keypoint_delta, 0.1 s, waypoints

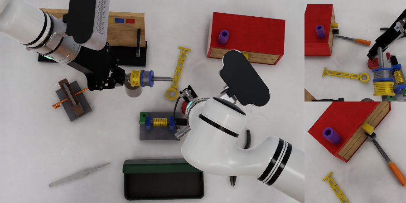R 88 857 226, 2 94 35, 57 27 -77, 41. L -66 785 262, 50 87 -5, -11 0 -99, 16. Camera 916, 0 96 26, 100 0 0

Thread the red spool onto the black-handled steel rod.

R487505504508503496503499502 L500500500502500516499500484
